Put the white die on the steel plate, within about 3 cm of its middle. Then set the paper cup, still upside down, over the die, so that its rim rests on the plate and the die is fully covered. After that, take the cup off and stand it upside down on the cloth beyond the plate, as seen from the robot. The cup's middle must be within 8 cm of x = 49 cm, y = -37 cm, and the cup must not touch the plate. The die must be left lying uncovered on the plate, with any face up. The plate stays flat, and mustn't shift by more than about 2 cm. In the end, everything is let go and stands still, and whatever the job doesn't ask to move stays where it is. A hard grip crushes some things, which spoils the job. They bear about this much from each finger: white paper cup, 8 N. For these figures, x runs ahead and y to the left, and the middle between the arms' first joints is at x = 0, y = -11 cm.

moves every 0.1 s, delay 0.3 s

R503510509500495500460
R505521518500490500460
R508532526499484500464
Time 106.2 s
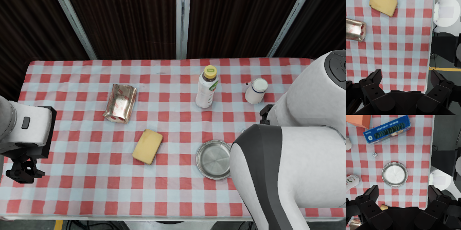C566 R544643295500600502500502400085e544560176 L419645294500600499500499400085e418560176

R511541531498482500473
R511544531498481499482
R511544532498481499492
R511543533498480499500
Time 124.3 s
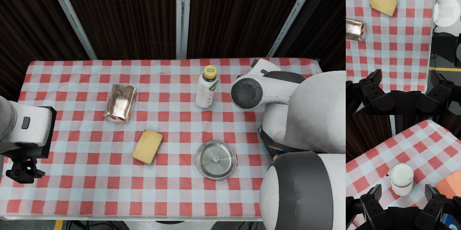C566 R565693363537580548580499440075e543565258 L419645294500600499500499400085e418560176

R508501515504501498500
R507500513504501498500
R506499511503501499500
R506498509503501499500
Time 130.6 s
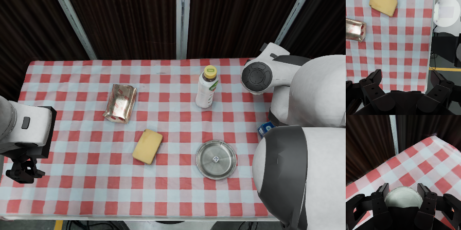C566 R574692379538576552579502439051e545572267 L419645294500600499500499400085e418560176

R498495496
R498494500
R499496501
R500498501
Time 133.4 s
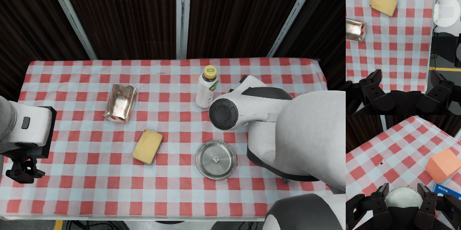C566 R557691348545577545572497431051e541559247 L419645294500600499500499400085e418560176

R476492457503512501500
R480492467502509501500
R479491466502509501500
R479491464503510501500
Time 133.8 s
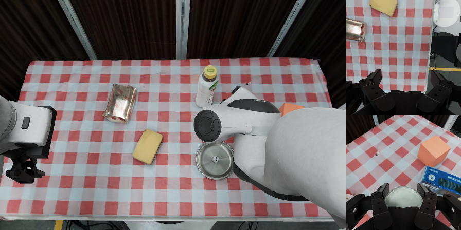C566 R551691338549577541566497425051e540556241 L419645294500600499500499400085e418560176

R476492459503511501500
R480493468503508501500
R481501469503507501500
R482508469503507501500
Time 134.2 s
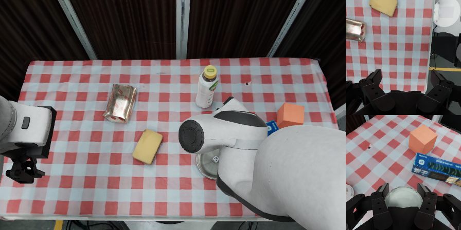C566 R546691329552577537560497420051e539555236 L419645294500600499500499400085e418560176

R482514468503507501500
R484511476503505501500
R488515485503504501500
R492517493503503500500
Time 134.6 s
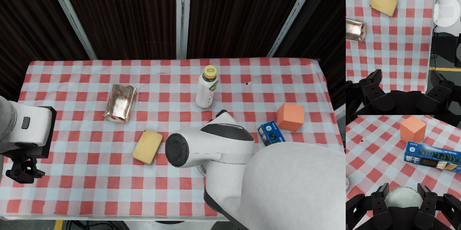C566 R540693318554577533555497416051e538554232 L419645294500600499500499400085e418560176

R495520498502502500500
R495520501
R494519504
R492516506503500501500
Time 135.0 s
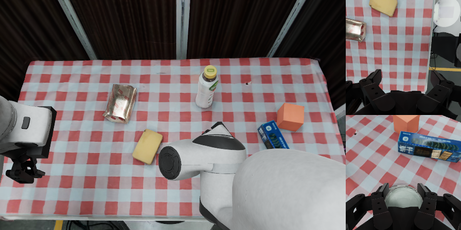C566 R538697312555577531552498414051e537554233 L419645294500600499500499400085e418560176

R491514508504500501500
R490513508504499502500
R490513508504499502500
R490513508503499502500
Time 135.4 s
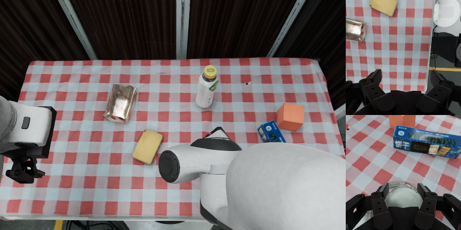C566 R538701310556577530551496414051e535555237 L419645294500600499500499400085e418560176

R490510508503499502500
R490508509503499502500
R490506509503499503500
R490504509503499503500
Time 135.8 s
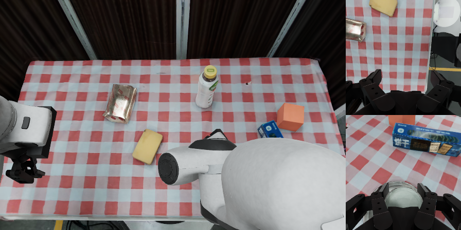C566 R538704310557576530550496414051e533556239 L419645294500600499500499400085e418560176

R490504508503499503500
R490504508503499503500
R492504506502499502500
R495503504
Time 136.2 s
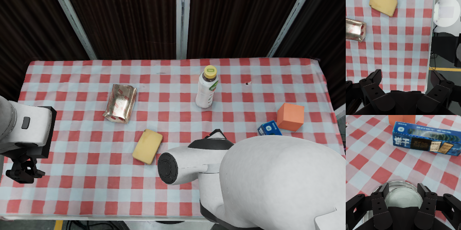C566 R538705310557576530550497414051e533557241 L419645294500600499500499400085e418560176

R497502502
hold
hold
hold
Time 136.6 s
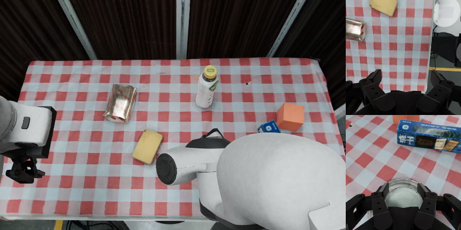C566 R536706312556577532551499414051e532557242 L419645294500600499500499400085e418560176

hold
R501499500500500500511
R501499500500500500511
R501499500500500500508
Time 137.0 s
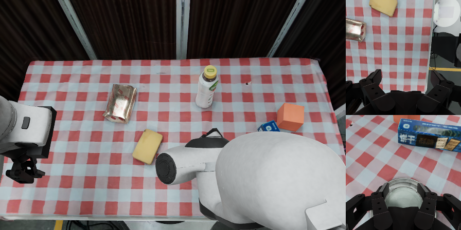C566 R536706312555577532551500414051e532558242 L419645294500600499500499400085e418560176

hold
hold
hold
hold
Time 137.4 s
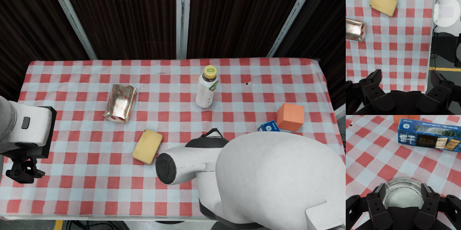C566 R536706312555577532551500414062e532558242 L419645294500600499500499400085e418560176

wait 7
R500499499500500500488
R500499499500500500488
R500499499500500500492
hold
hold
hold
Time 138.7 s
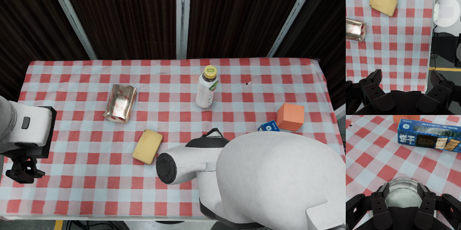C566 R536706312556577532551500414050e532558242 L419645294500600499500499400085e418560176

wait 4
R500488499
R500477499
R505461507
R511450514
R519458525
R525471531
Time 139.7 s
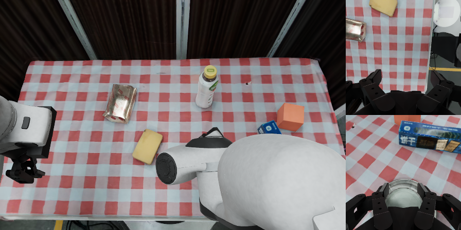C566 R536704312555577533551500414051e533557241 L419645294500600499500499400085e418560176

R527486533
R527497537498501499500
R525503542
R522507543
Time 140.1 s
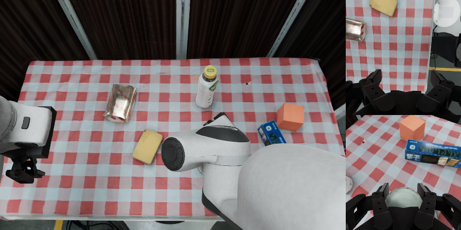C566 R540691320554576535552502415051e538554232 L419645294500600499500499400085e418560176

R522517545
R521524544
R519529541
R513534531497499499500
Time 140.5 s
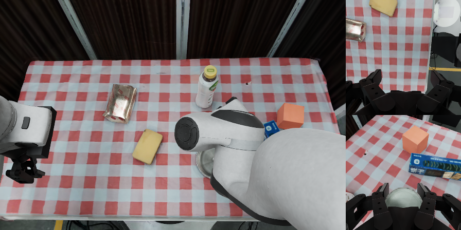C566 R547689329555576534551502414051e539555236 L419645294500600499500499400085e418560176

R507534523
R502533516
R500529513
R501524511
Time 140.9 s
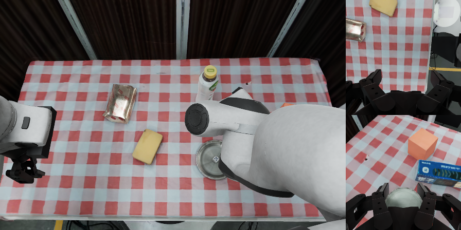C566 R553694337555577533551501414051e538558245 L419645294500600499500499400085e418560176

R501521510
R501519510
R502518510
R502518509
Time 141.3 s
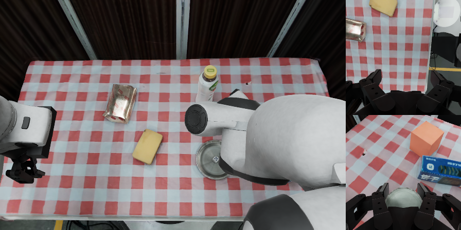C566 R553700339555577532552499414051e537561251 L419645294500600499500499400085e418560176

R502517509
R502514509
R502511509
R502509509
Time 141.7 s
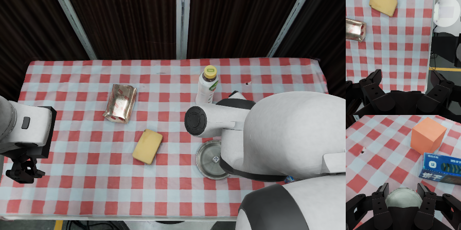C566 R553703339555577532552499414051e536562253 L419645294500600499500499400085e418560176

R502508508
R502508508
R501508507
R500506505
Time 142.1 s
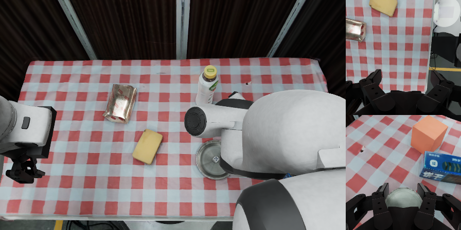C566 R553704339555577532552499414051e536563254 L419645294500600499500499400085e418560176

R499504503
R498501501
R498499500
R498499499
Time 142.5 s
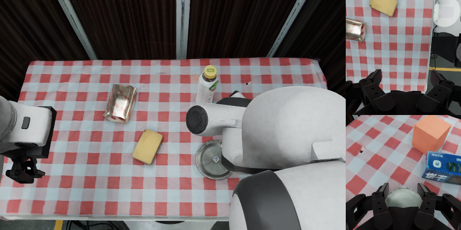C566 R554706341555577532551499414051e535565257 L419645294500600499500499400085e418560176

R499499499
hold
hold
hold
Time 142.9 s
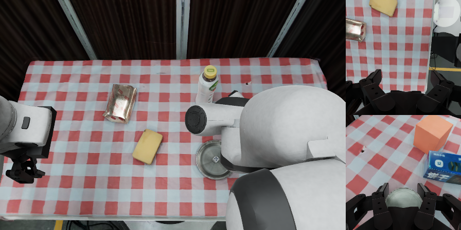C566 R553707342555577533551500414051e535565257 L419645294500600499500499400085e418560176

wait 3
R501499498500500500517
R501499498500500500517
R501498498500500500514
R501498498500500500505
R497489496
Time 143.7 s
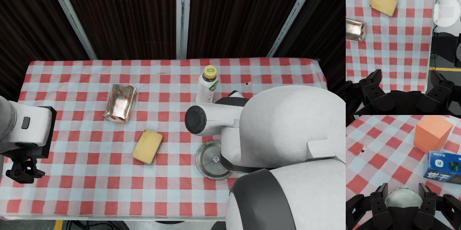C566 R553707342555577533551500414058e535565257 L419645294500600499500499400085e418560176

R494480494
R488463491
R483450487
R481439483
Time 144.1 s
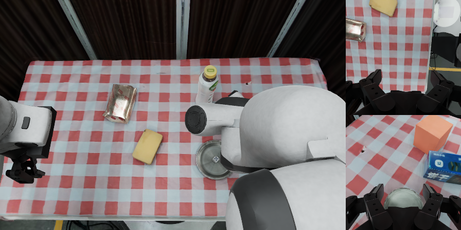C566 R553707342555577533551500414068e535565257 L419645294500600499500499400085e418560176

R480434480
R486450481
R493468483497500498500
R500485485497500498500
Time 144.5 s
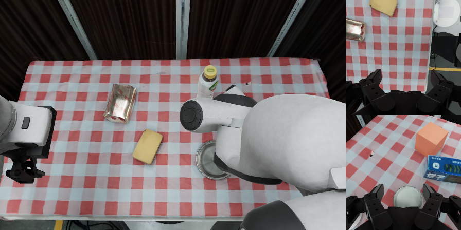C566 R548695341554577534551502414068e536560248 L419645294500600499500499400085e418560176

R503495488496501498500
R502498490496501498500
R502498493496501498500
R501497495
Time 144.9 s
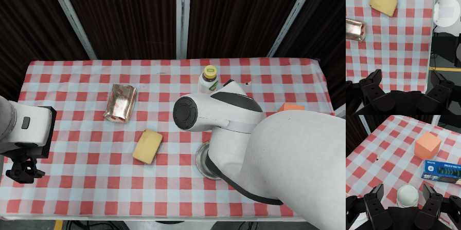C566 R545685339554576535552503414068e538556239 L419645294500600499500499400085e418560176

R500496497
R500497499
R501498500
hold
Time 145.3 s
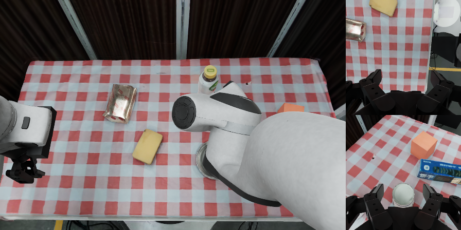C566 R545685337555577532551500414068e538555238 L419645294500600499500499400085e418560176

hold
hold
hold
hold
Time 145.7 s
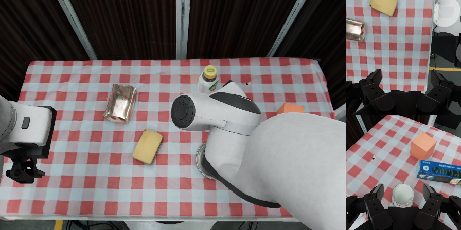C566 R545684337556577532551499414068e538555237 L419645294500600499500499400085e418560176

hold
hold
hold
hold
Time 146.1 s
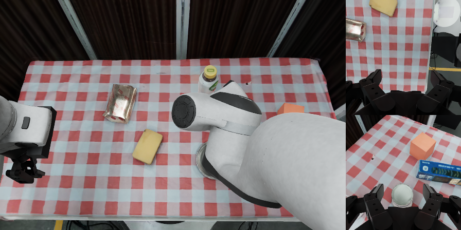C566 R546684337556577532551499414068e538555237 L419645294500600499500499400085e418560176

hold
hold
hold
hold
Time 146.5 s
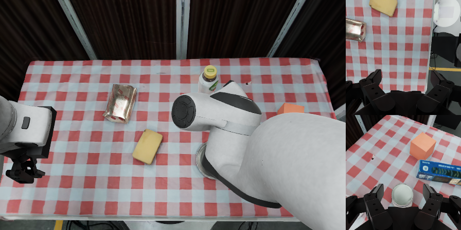C566 R546684337556577532551499414068e538555237 L419645294500600499500499400085e418560176

hold
hold
hold
hold
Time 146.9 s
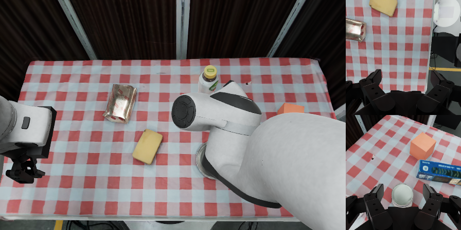C566 R546684337556577532551499414068e538555237 L419645294500600499500499400085e418560176

done
